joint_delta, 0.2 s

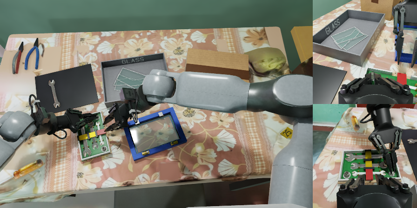R joints 32 71 -80 89 68 -23 -35, 403 204 74, -16 65 -74, 97 24 0, 28. L joints -7 -9 61 -100 -54 9 37, 459 252 41, 37 -67 -64, -88 -48 -1, 8. Camera 117 26 916, 41 -1 -91, -4 -100 0

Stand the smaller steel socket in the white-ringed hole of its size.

R500500500500500500500499 L501497501500500501497492
